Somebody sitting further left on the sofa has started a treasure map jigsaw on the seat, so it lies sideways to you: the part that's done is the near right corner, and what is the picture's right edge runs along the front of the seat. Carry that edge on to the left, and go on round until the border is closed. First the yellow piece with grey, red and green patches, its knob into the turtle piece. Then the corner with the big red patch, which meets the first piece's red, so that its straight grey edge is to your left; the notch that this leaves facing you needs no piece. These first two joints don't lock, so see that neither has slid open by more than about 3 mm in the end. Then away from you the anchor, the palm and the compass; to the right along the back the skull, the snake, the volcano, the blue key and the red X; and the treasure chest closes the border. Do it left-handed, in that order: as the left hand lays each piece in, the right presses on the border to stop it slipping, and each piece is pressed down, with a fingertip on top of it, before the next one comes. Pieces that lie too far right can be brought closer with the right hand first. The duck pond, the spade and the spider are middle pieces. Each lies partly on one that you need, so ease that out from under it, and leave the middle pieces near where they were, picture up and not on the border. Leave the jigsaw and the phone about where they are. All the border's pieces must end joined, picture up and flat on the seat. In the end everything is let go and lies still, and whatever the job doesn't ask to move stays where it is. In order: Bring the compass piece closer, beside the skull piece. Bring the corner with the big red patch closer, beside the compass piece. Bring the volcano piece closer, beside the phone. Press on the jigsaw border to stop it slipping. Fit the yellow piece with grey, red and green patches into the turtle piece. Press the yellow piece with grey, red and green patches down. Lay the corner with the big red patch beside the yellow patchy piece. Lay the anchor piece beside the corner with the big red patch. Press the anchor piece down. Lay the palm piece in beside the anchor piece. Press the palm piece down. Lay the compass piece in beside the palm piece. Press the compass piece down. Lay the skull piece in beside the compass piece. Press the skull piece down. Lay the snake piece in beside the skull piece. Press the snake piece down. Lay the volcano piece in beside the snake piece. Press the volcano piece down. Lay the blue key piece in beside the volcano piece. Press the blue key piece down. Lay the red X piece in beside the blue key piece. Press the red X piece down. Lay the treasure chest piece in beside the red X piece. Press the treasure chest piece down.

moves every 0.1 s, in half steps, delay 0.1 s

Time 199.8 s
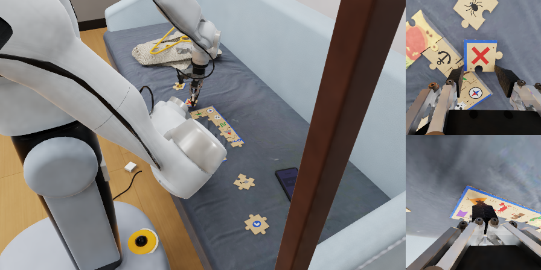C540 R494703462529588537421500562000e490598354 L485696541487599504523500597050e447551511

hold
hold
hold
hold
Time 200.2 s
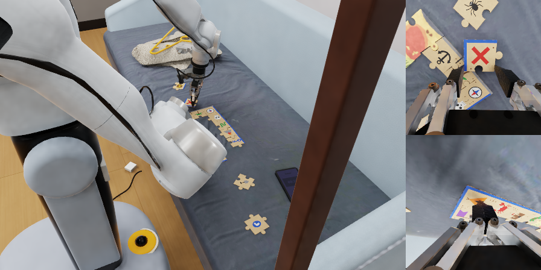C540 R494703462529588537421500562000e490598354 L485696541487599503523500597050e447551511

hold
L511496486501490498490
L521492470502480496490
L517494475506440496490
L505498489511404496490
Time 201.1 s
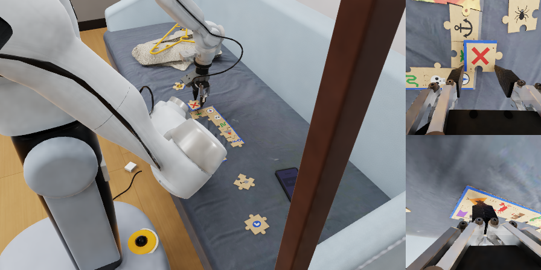C540 R494703462529588537421500562000e490598354 L489695537489599504443491582050e444552514

L537498438498458495490
L538500436498464495490
L541500438497464496490
L539502434497464496490
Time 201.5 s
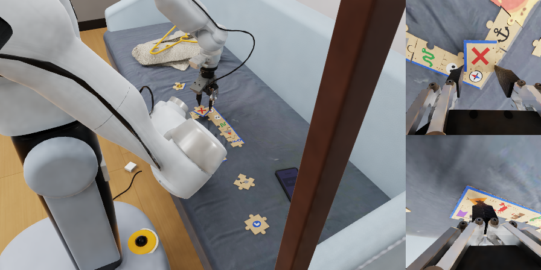C540 R494703462529588537421500562000e490598354 L496694527492600500418493557050e444553513

L539502439497464496490
L538502436497464496490
L540504437497464496490
L538502436495466497490
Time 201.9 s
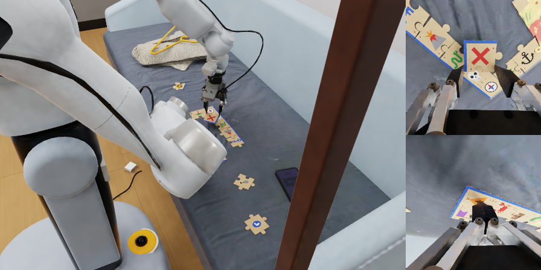C540 R494703462529588537421500562000e490598354 L505694516495600498405496532050e446555510

L538502436495464497490
L538502441496462498490
L539502439495464497490
L540504437495464497490
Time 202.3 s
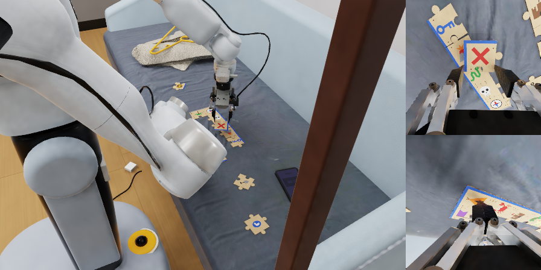C540 R494703462529588537421500562000e490598354 L513694504499600494400499506050e448559507

L539506439495464497490
L538506436494464499490e502534477
L535510441494466499490e501538474
L531512446492470498490
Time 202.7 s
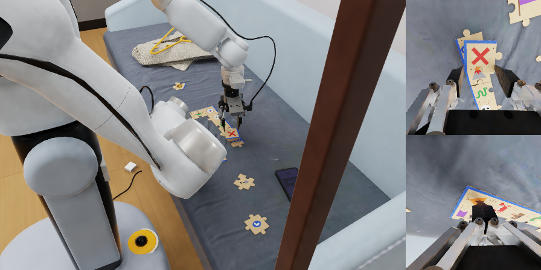C540 R494703462529588537421500562000e490598354 L521695493502600492402500479050e450563502

L525510459494476499490
L519512469496482498490
L516516477498486499490
L508518479497490501490
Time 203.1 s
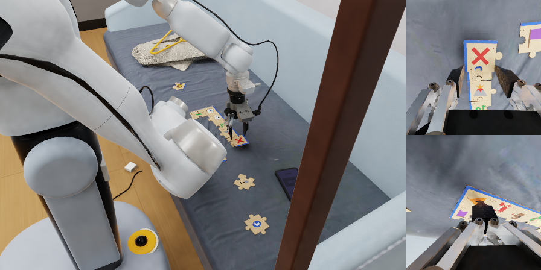C540 R494703462529588537421500562000e490598354 L526697485505599489407500464050e451568498

L508514484497492501490
L506512487497492501490
L506510487498492499490
L504512487498494499490
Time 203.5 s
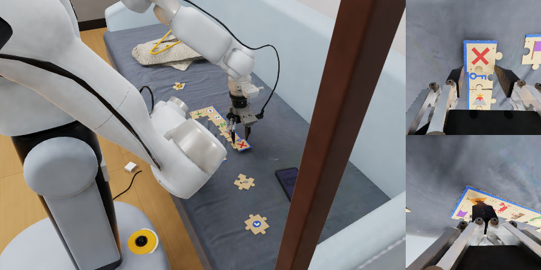C540 R494703462529588537421500562000e490598354 L528699483505599488409500459050e452571494

L504512487497494501490
L503508488
L500504491
L498502495
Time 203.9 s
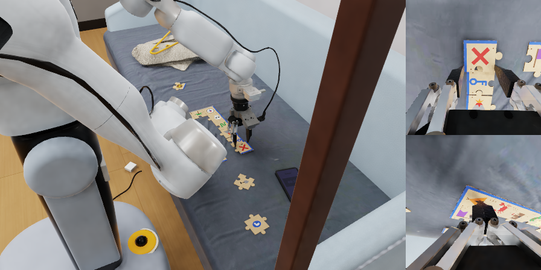C540 R494703462529588537421500562000e490598354 L529701481506599488410500456050e453572491

L497502496
L497502496
L496502494
L497502496
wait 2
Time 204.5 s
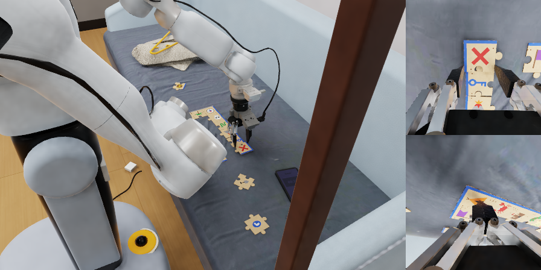C540 R494703462529588537421500562000e490598354 L529701481506599487410499455050e453572491

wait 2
L498500499500498500490
hold
L500502500
L501506503
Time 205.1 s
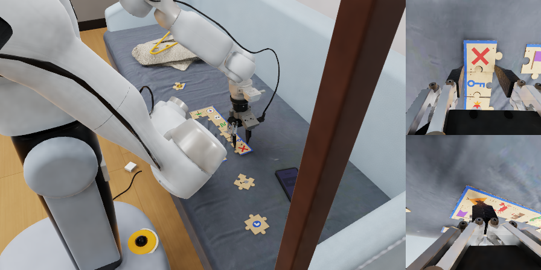C540 R494703462529588537421500562000e490598354 L528701480505599487411499455050e453573491

L499504502
hold
hold
hold
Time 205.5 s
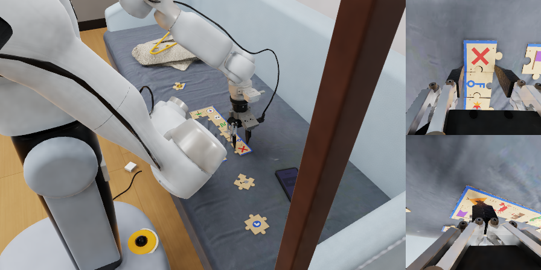C540 R494703462529588537421500562000e490598354 L528702480505599487411499455050e453573491

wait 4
L502500501
L502502501
hold
L499502497
L497502496
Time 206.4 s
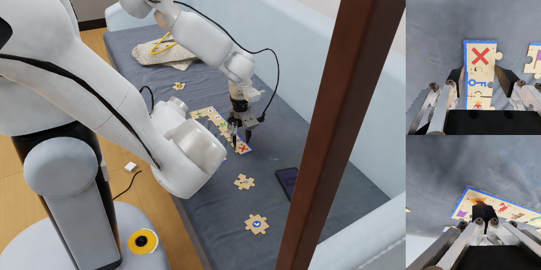C540 R494703462529588537421500562000e490598354 L528702481506599488411499455050e453573491

L499504497
hold
hold
hold
hold
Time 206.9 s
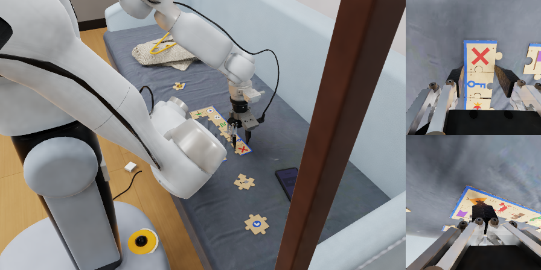C540 R494703462529588537421500562000e490598354 L528702481506599487411499455050e453573491

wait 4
L500502500500498500514
L500500500500498500511
L500500500500500500508
hold
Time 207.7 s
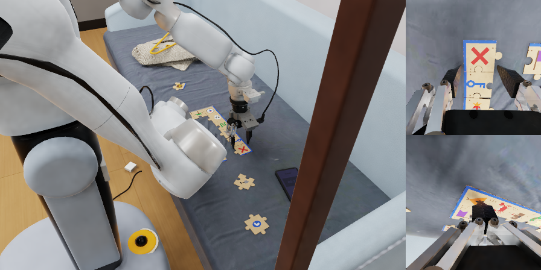C540 R494703462529588537421500562000e490598354 L528703481505599487411499454060e453573490

hold
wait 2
L500492500
L500486500
L506488496501500498460
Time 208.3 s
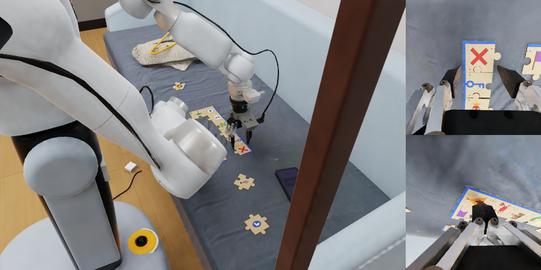C540 R494703462529588537421500562000e490598354 L528702480505599487411499454060e453573491

L509494491501500498460
L505498489500500500469
L507502490500500500488
L506506492
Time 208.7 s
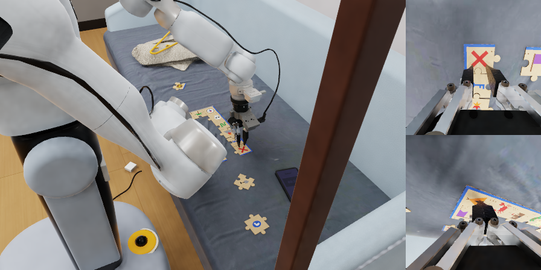C540 R494703462529588537421500562000e490598354 L529701479506599488411500454020e453572491

L502508492
L498506495
L497506496
L498506499
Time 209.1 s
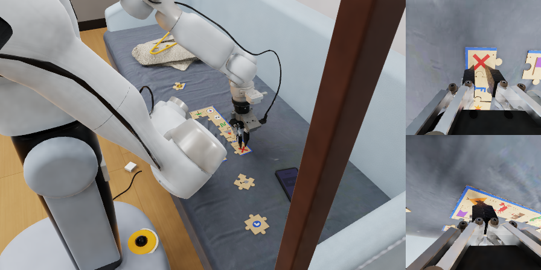C540 R494703462529588537421500562000e490598354 L530702479506599488411500454019e454573489

L497504496
L497502496
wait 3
L498502499
L498504499
hold
hold
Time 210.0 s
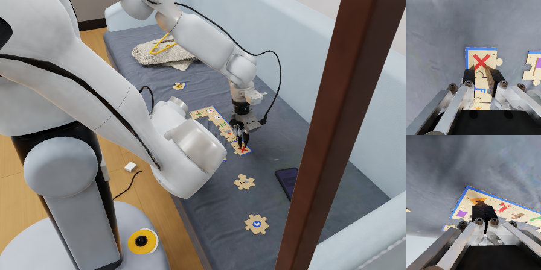C540 R494703462529588537421500562000e490598354 L530702478506599488411500454019e454573489

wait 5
L498496499
L498490499
L489478519503508499500
L483466540504518497500
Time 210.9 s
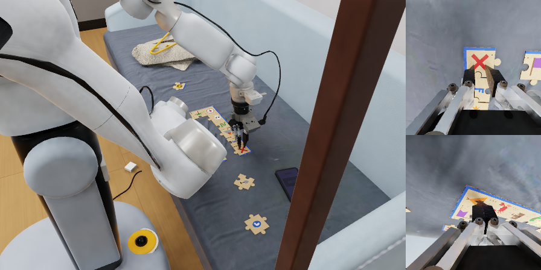C540 R494703462529588537421500562000e490598354 L529701478505599488411500455018e453572491

L489474537506558492540
L497488516508596488540
L496496498510610489535
L502498501510610489516e512488493
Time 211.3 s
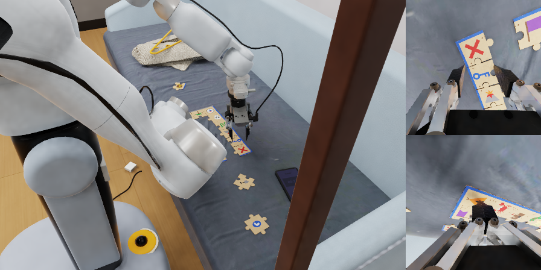C540 R494703462529588537421500562000e490598354 L527698483507599489400507504053e453567496

L503496504508610488506e511492492
L504496502505606489500
L500496504508608488500
L504496506509608486500
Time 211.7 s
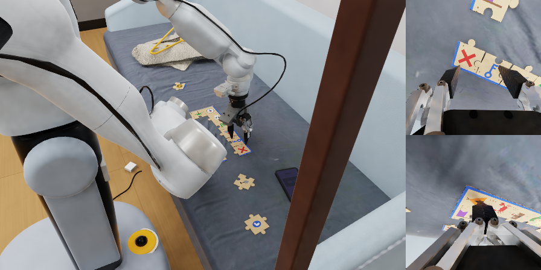C540 R494703462529588537421500562000e490598354 L527698482507599489435513575064e456564495

L499496506510608489500
L497498505510610489500
L483490530510576494500
L467486559512540499500
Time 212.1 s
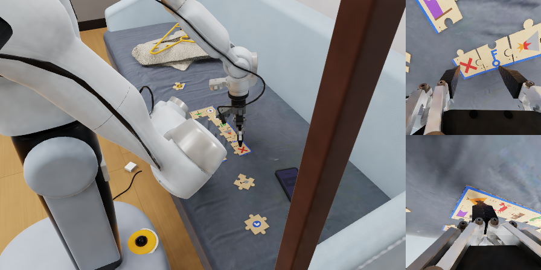C540 R494703462529588537421500562000e490598354 L527698483508599489507511599064e460558492

L467484564510524498500e485468540
L468488562507524499500e483472539
L466490557505526498500
L470490557508524497500
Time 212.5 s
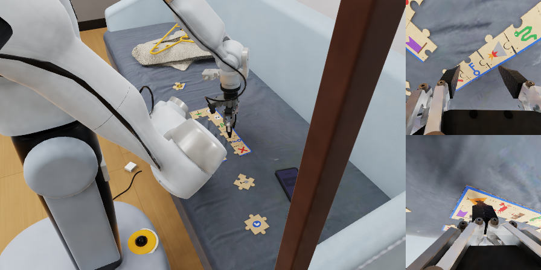C540 R494703462529588537421500562000e490598354 L520696494507600493528505596064e459552498

L467492559509524500500
L463492562509526500500
L467494559507522499500
L466494561506524501500
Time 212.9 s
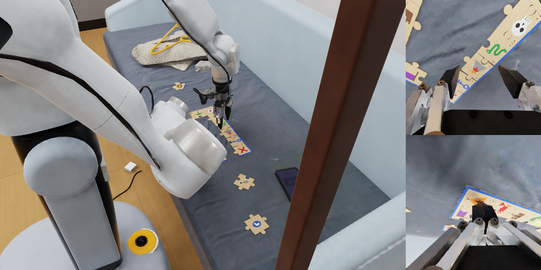C540 R494703462529588537421500562000e490598354 L514695505507600497546499589064e457547502

L465496563508528502500
L469496560509522500500e481488526
L467496559509522500500e477490529
L467496559507526499500
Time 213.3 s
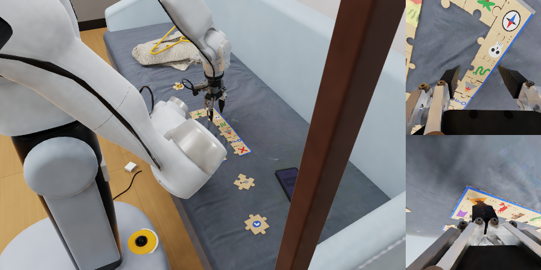C540 R494703462529588537421500562000e490598354 L507695516506600502561495579064e454545506

L469496554506524501500
L466496561508522502500
L464496565510526503500
L466496561508524502500
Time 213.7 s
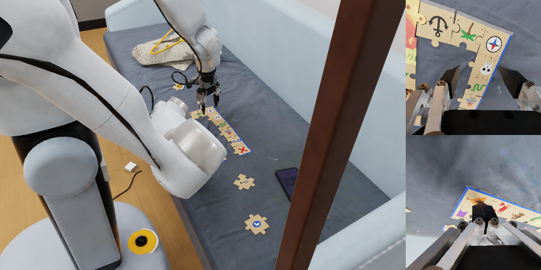C540 R494703462529588537421500562000e490598354 L500695527507600505575491566064e451543509

L467496559508524502500
L464496565510526503500
L469496560507522503500
L469496560507522503500
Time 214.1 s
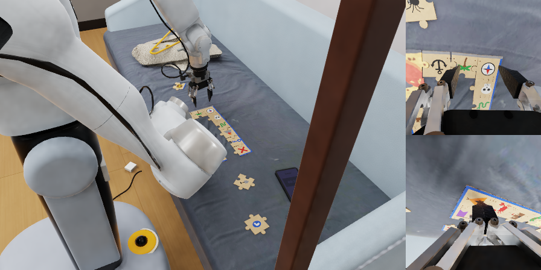C540 R494703462529588537421500562000e490598354 L493695537506599509586490550064e450541511

L468496567510526503500
L468496562510524503500e483498516
L468496562508524502500e483500516
L467498564508526502500
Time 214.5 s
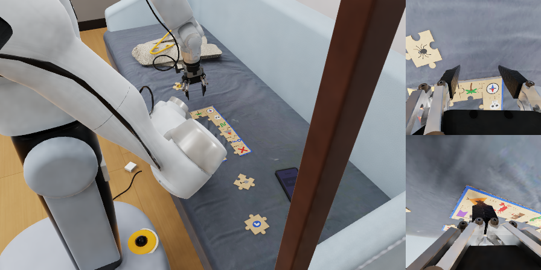C540 R494703462529588537421500562000e490598354 L487695548506599513594490533064e448541513

L466498561509522504500
L466500561508522506500
L468500567509526504500
L467500564509522504500
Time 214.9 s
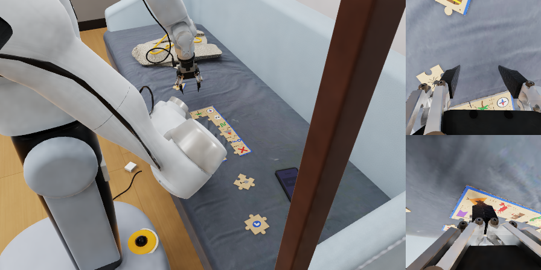C540 R494703462529588537421500562000e490598354 L480695559506598517599492514064e446542514

L464502560509522504500
L469502560509526504500
L467502559508522506500e474516516
L482500538505512503500e477510515
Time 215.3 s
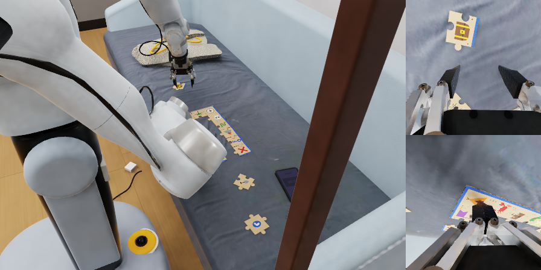C540 R494703462529588537421500562000e490598354 L473696570505598521600495496064e444545515

L489504528503508499500
L492508525502512501500
L485508531504510502500
L489506528505508503500
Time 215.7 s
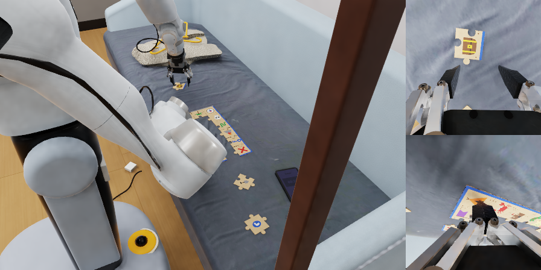C540 R494703462529588537421500562000e490598354 L470698575506597522599497488064e441548517

L491504522504506502500
L493502519502506501500
L496502518502506501500
L493502519504506502500
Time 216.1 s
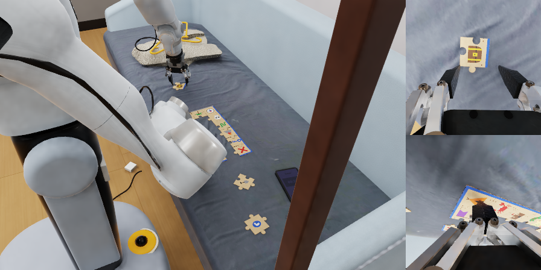C540 R494703462529588537421500562000e490598354 L468699579505597523599499483064e440551517

L496502518504506500500
L497500514
L500498509
L501498507
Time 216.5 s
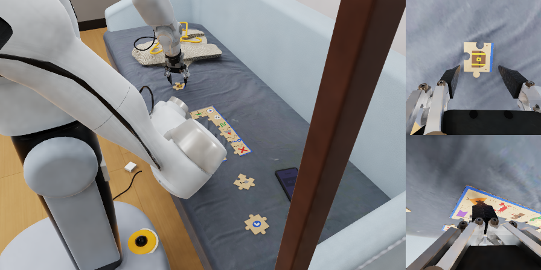C540 R494703462529588537421500562000e490598354 L466700581506597525598499480064e439553517

L502498505
L502496505
L504496506
L502496505
L503498504
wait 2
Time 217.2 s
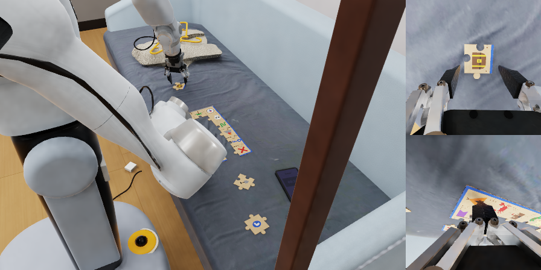C540 R494703462529588537421500562000e490598354 L466700581506597525598499480064e439553517

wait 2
L500506500
L500512500
L496516498
L497518496
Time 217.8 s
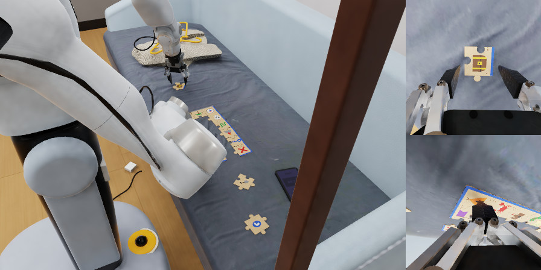C540 R494703462529588537421500562000e490598354 L466700582506596526598499480064e439554517

L502510496
L503506495
L504502495
L503502495
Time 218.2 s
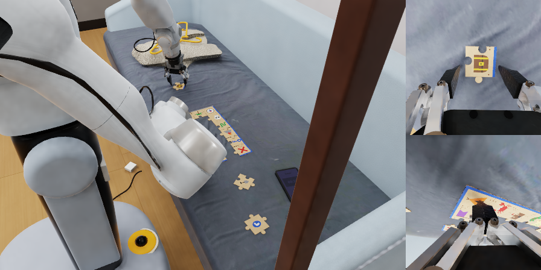C540 R494703462529588537421500562000e490598354 L466702582506596526598499480064e438556516

L502502496
L502502496
L502502496
hold
hold
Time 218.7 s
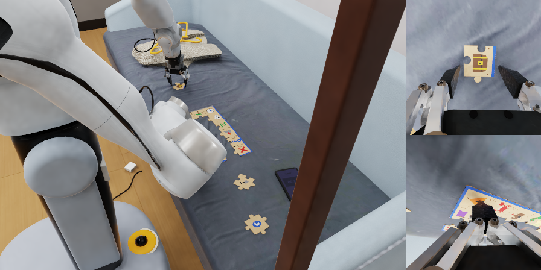C540 R494703462529588537421500562000e490598354 L466702582506597525598499480064e439556516

hold
hold
L498500499499500502475
L500500500499500502475
L502500501500500500482
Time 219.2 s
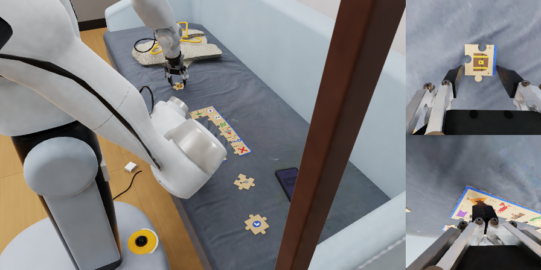C540 R494703462529588537421500562000e490598354 L466702582505597525598500480054e439556516

L500500500500500500490
L500500500500500500490
L500500500500500500490
L503488493499492497490
L507478486498482495490
L512476479498470490490
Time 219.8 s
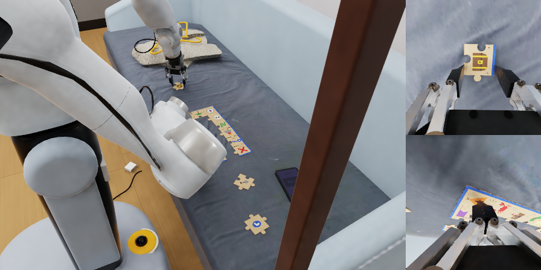C540 R494703462529588537421500562000e490598354 L467701581506597525599498484050e439555516

L512480475496464489490
L509488467494462488490
L512488470496462489490
L511492468495464491490
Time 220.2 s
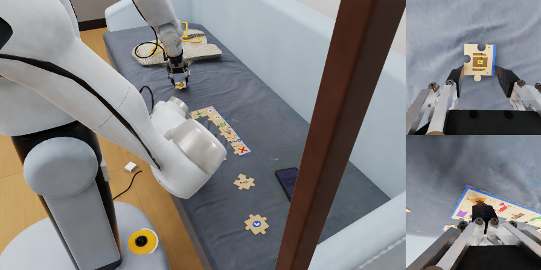C540 R494703462529588537421500562000e490598354 L469698576507597525599491510050e439548519

L516492468494464488490
L513492469494462488490
L510492469494462488490
L513494469496462489490
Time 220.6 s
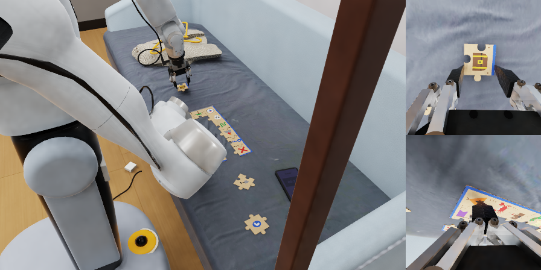C540 R494703462529588537421500562000e490598354 L472696570508597524592484536050e437544520

L515494469496462489490
L516496468494464488490
L515496469494464488490
L514496471494462490490
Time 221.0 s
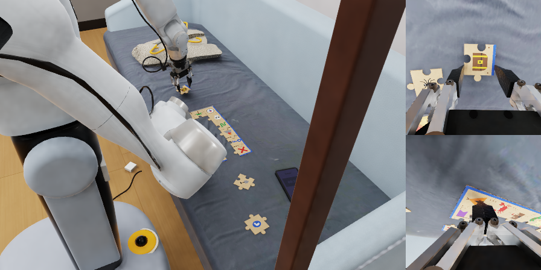C540 R494703462529588537421500562000e490598354 L474696564509597524577478560050e435543522

L517496470494462488490
L516496472496462489490
L511498468494462490490
L514498467494464490490e473508514
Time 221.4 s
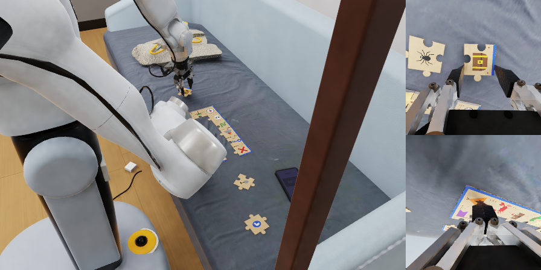C540 R494703462529588537421500562000e490598354 L478695558509597523555476580050e432543524

L512498470494464488490e472510513
L511500468494462488490
L509500467494462490490
L512500466494462490490
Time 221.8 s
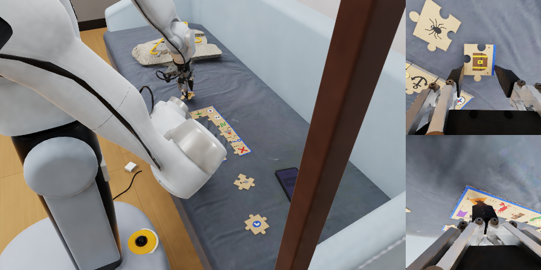C540 R494703462529588537421500562000e490598354 L480694553511597522530475592050e428544526

L513500469494462490490
L513502469494464490490
L510502469494464490490
L510502469494462490490
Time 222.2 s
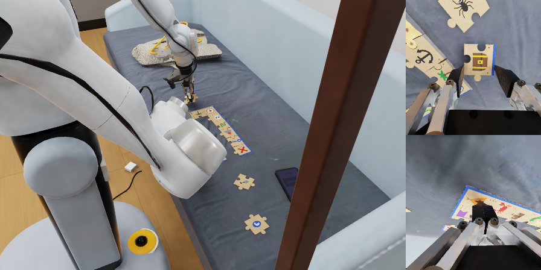C540 R494703462529588537421500562000e490598354 L483694547512597522502478598050e425547527

L510502469494462490490
L513500469494464490490
L513500469493464492490
L513500469493462492490
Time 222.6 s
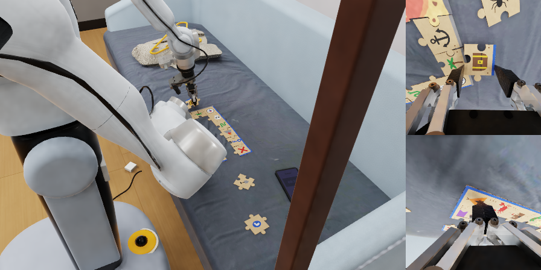C540 R494703462529588537421500562000e490598354 L485694541512597521474483595050e423549527

L514500471494462490490
L513502469494464490490
L510502469495464491490
L510502469494462490490
